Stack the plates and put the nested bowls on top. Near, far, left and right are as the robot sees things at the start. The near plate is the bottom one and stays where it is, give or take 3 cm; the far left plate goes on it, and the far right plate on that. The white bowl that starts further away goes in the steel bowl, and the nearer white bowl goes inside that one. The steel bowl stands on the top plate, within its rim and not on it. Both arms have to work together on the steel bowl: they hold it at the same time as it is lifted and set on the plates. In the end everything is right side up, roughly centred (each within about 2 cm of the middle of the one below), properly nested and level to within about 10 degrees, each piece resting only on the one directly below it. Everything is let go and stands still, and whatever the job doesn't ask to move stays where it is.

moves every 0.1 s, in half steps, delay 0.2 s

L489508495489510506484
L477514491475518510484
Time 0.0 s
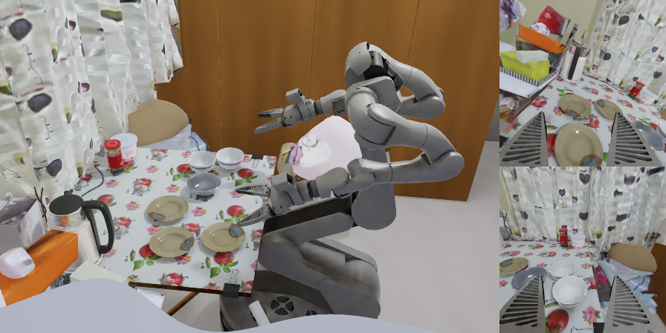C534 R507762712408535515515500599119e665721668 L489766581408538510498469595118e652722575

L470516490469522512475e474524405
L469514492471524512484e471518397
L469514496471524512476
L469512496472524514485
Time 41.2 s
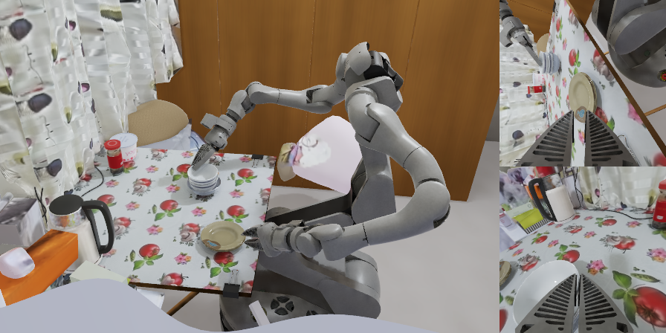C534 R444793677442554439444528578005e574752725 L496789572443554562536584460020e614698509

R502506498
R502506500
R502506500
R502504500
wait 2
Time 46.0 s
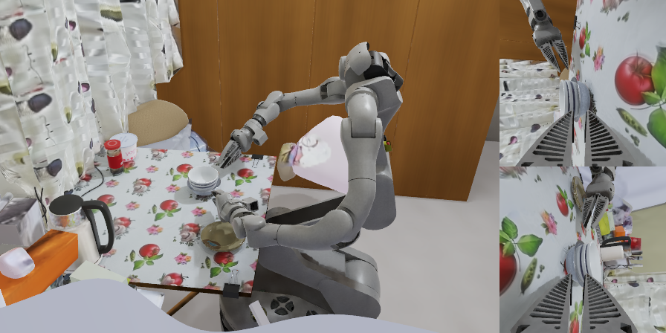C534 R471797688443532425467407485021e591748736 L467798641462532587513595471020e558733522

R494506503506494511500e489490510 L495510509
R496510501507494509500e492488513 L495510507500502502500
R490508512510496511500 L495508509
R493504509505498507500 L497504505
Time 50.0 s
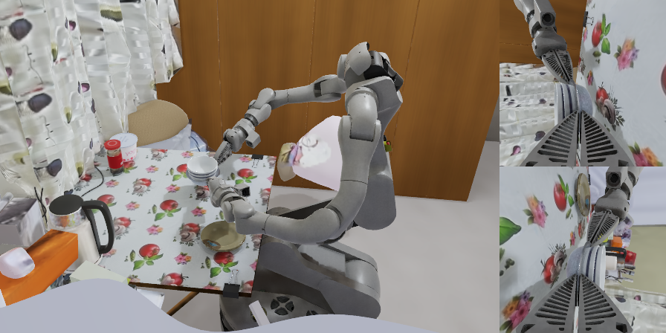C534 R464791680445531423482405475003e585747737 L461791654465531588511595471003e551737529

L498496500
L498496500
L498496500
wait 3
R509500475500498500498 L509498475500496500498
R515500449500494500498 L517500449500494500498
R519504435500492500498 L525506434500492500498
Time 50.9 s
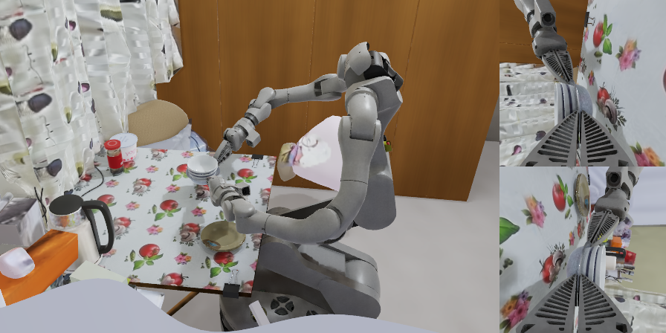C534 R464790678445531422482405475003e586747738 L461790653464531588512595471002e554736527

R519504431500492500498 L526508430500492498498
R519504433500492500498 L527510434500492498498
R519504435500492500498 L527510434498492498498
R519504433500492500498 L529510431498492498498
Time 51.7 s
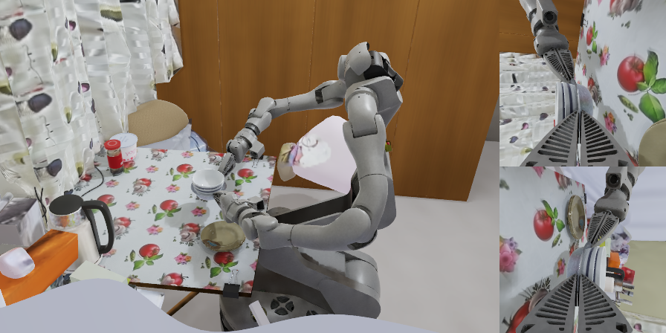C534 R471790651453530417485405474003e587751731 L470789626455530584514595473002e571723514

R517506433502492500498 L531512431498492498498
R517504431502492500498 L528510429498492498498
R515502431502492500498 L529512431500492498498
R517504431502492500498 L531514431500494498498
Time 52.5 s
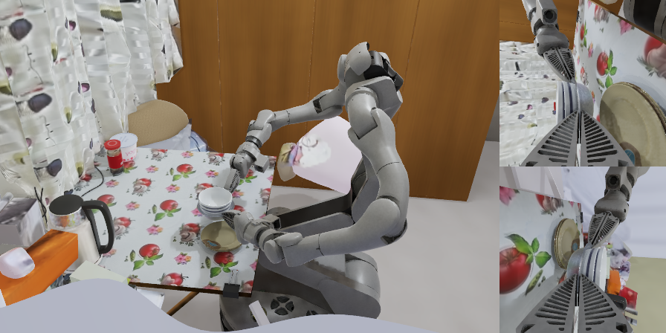C534 R478790625462530413487405473003e586756722 L479789599446530579516595475002e585711508

R514502440502492502498 L530510439500494498498
R510514454500494502498 L524524454
R505524467 L519534465500496498498
R505526475500496500498 L514532474
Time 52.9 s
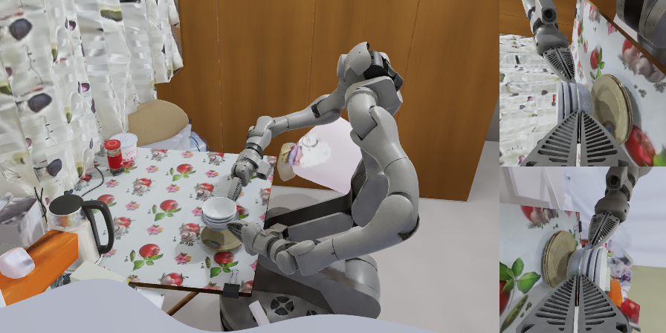C534 R481791612466531411489405472003e584759717 L483790587443530576518595476002e592708507

R501516482 L510522482
R499516492 L507522491
R498518498 L506524497
R498518500 L504522499
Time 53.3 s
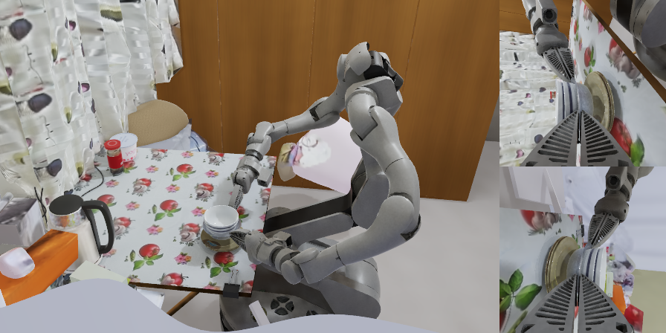C534 R482795607468530410489405472003e583759714 L485794582441530575519595476002e592709508

R496514501 L502518500
R496512501 L502516498
R498512498 L502516498
R498512500 L502516498
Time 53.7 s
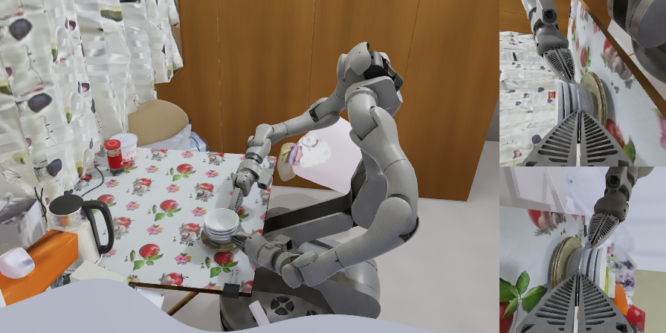C534 R482799607468530410489405472003e582760713 L486798582441530575519595476002e591711508

R498512500 L502516500
R498506500 L502510500
L502506498
L502506498
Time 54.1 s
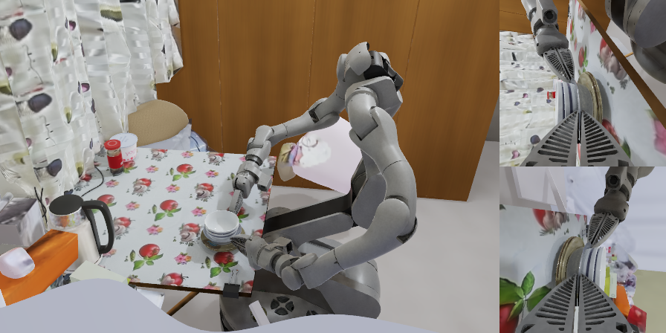C534 R482800607468530410489405472003e582760713 L486800582441530575519595476002e590712508

L502506498
L504506497
L504506497
L504506499
L502506500
L502504500
L502504500
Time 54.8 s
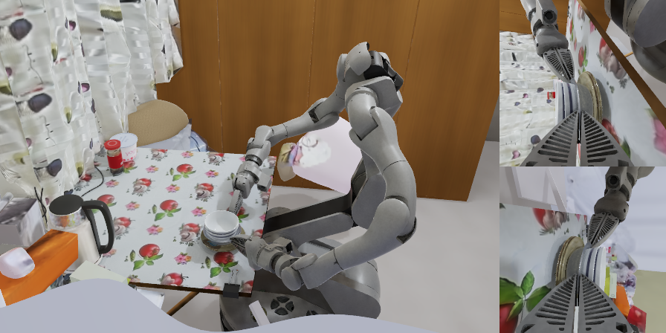C534 R482800607468530410489405472003e582760713 L485800582441530575519595476002e590712508

L502504500
R500502500500500500514 L502504500500500500514
R500502500500500500510 L502502500500500500510
R500502500502500500507 L502502500500500500508
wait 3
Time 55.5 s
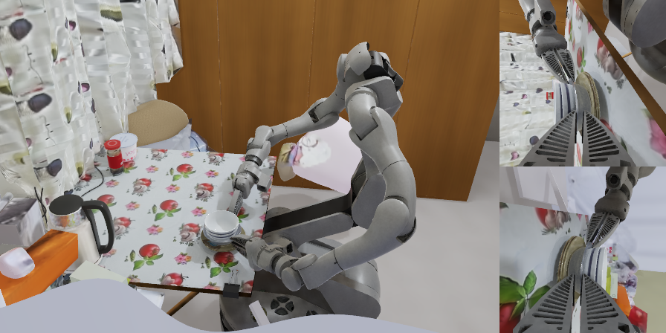C534 R482801607468531410489405471012e582760713 L486801582442531575519595476010e590712508

R506494517498500500507 L512494484500500500507
R513492537498500500507 L524492468500500500507
R520488556500500500511 L540490456500500498512
R525482561502500500509 L546486451500500498510
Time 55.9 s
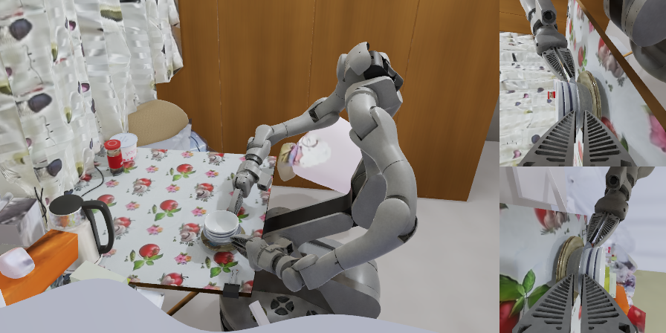C534 R483800610468530410490405472017e583759715 L487799579441530575518595476015e592710508

R520490540502500500505 L536494469499500496506
R521476531502500498505 L531476477501500496505
R519448536 L527446474502500498505
R517450534 L529446480502500498505
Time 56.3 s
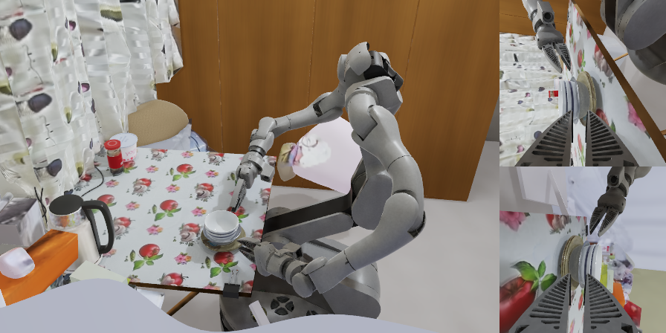C534 R485795619468530410490405472025e587757721 L493796572441531575518595475024e595705507

R518462526 L530460486
R510482515 L520478495
R507498507 L510494503
R505504503 L503498504
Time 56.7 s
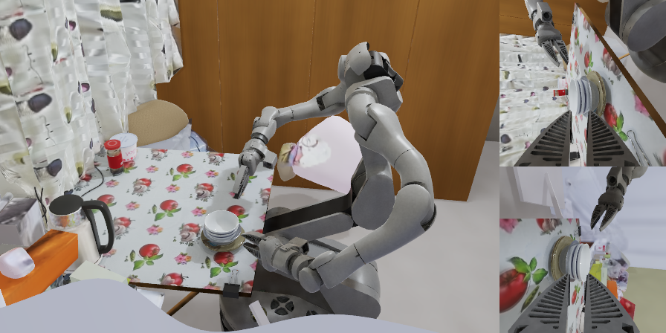C534 R488785624468530410490405472028e590755727 L496786567441531575518595475028e601698506

R502502502 L500496502
L500496502
hold
hold
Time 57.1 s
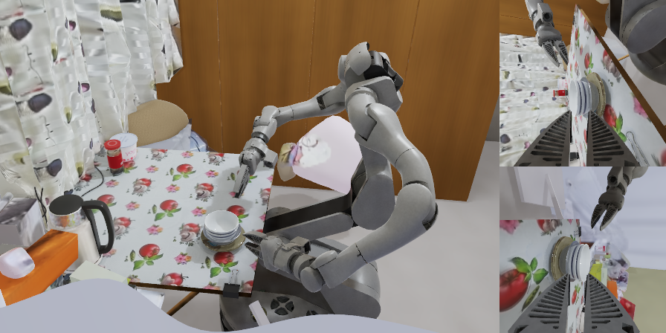C534 R488785624468531410489405471028e590754727 L497786567442531575519595475028e601698506

hold
hold
hold
hold
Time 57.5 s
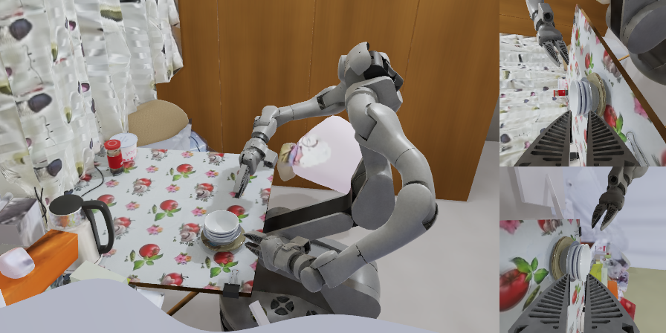C534 R488786625468531410489405471028e590754727 L497786567442531575519595476028e601698506

hold
hold
hold
hold
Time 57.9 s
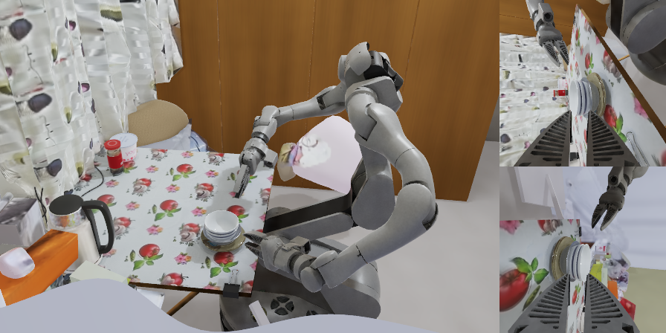C534 R488786625468531410489405471028e590754727 L497786567442531575519595476028e601698506

hold
hold
hold
hold
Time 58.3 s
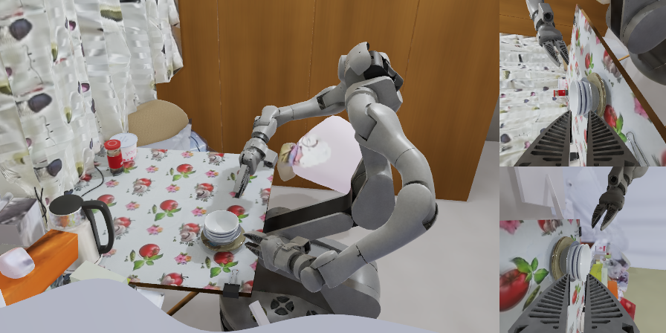C534 R488786625468531410489405471028e590754727 L497786567442531575519595476028e601698506

done
